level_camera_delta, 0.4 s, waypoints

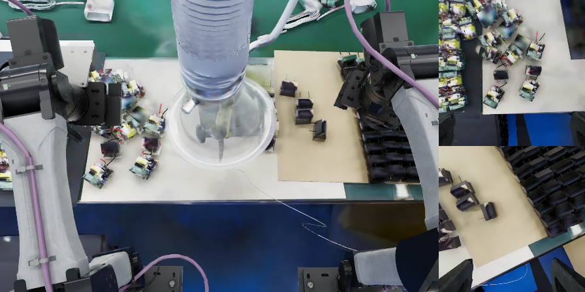R 279 675 387, 16 94 30, 90 -1 -44, 62. L -227 615 356, 0 89 45, 100 0 -1, 90. Camera 909, 0 91 41, 100 0 0

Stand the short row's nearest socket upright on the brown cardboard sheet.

R478569540493588507499
